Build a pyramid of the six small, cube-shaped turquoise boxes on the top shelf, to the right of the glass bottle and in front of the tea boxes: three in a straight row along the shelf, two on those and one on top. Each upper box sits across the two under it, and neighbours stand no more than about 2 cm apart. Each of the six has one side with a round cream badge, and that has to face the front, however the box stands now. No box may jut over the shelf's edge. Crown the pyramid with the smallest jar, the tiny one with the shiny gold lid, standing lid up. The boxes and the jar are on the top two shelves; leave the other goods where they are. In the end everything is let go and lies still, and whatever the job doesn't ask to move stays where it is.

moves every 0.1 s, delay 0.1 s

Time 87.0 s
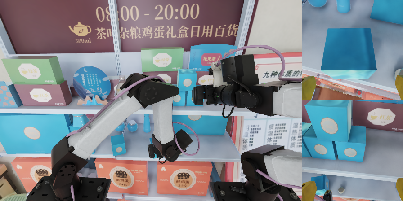C528 R552564376497544590600496506093 L510644395487559580598496518093

R501537447472486498500 L490505502499499506500
R497521465482490500500 L490505502499499506500
R495510478490492501500 L492503501500499505500
R495503487495494500500 L494501500500499504500
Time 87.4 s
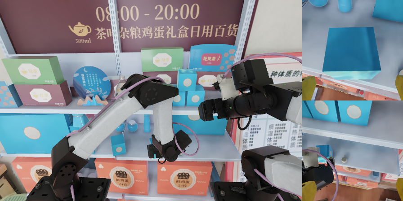C528 R554574364489562578599498515093 L509645396485559579598499518093

R497499491497496500500 L497499500
R498498493498497499500
R499497494498497499500
R499496495
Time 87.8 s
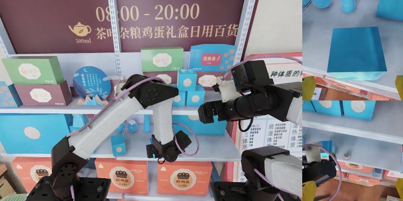C528 R553575362487564576599500517093 L508645396483559579598502519093

R499496495
R499497496
R500500496
R500501498
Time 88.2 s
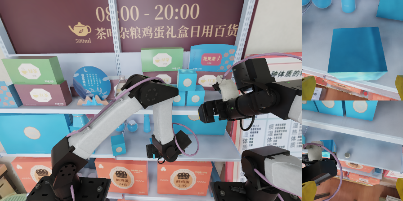C528 R553574361486565575598499519093 L507645396483558579598503519093

hold
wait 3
L501504505500500499500
L501508509500501498500
L498515517500500499500
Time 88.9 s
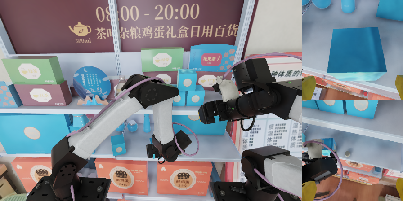C528 R553574361486565574598499520093 L508645396483558580598502519093

L495521521499500501500
L496524524
L498524525
L502518519499502498500
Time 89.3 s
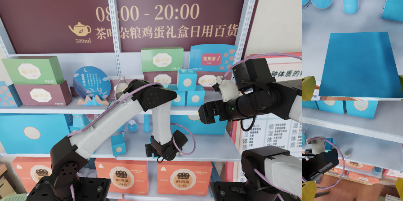C528 R553574361486565574598499520093 L505651403480557579597504522093

L504514513499502497500
L506508506499503497500
L507505502499503497500
L505504500499503498500
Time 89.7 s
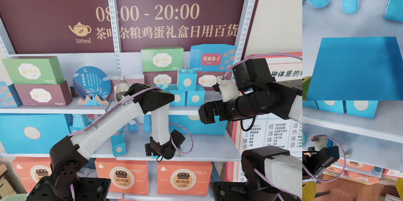C528 R553574361486565574598499520093 L505654408480557580597503522093

L504505500499502498500
L503505500499502498500
L503505499498502498500
L502504499498502498460
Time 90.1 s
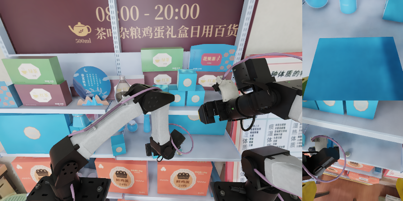C528 R553574361486565574598499520093 L506655408481557580598503521093

L502502500499501499460
L500501500500500499460
L500501500500500499460
L500502500500500499460
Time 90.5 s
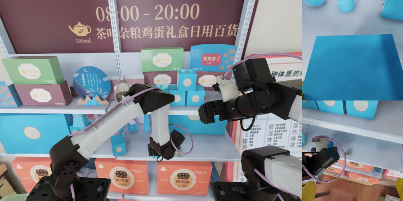C528 R553574361486565575598499520093 L506655408482558580598502520071

L500501500500500499460
hold
hold
hold
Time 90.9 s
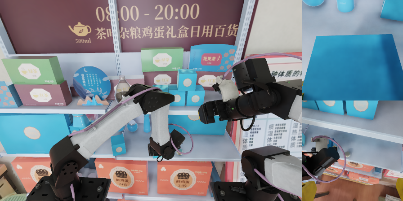C528 R553574361486565575598499520093 L506655408483558580598502520071

hold
hold
L499501499
L499501499
hold
hold
hold
hold
L499501499
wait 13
L503489494499502501490
L507478488500504500490
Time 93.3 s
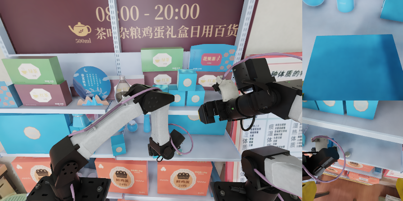C528 R553574361486565575598499520093 L506655408483558580598501520071

L512462473498510503490
L519447465498516504490
L526429456497524507490
L529417453497529507490
